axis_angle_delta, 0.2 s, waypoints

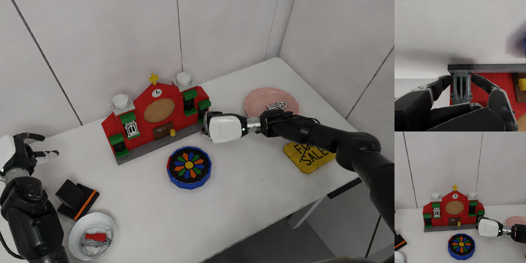R 589 -167 34, 79 -1 -61, 2 100 1, 31, tips -8 125 177, -7 177 178, -9 118 108, -35 125 113, -59 129 105. L 655 306 163, 41 -57 -72, 91 34 25, 46, tips 9 115 182, 9 184 180, 12 122 112, 39 125 116, 64 129 106. Camera 92 140 789, 53 -28 -80, -46 -89 0

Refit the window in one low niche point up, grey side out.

right position: 0.0 -0.2 0.1; rotation: -0.06 -0.56 -0.83 0.3; gripper: 1.5; thumb: 0.0 0.0 0.0; index: 0.0 0.0 0.0
left position: -0.1 2.9 -2.2; rotation: -0.07 0.40 0.91 6.9; gripper: 5.3; thumb: 0.0 0.0 0.0; index: 0.0 0.0 0.0
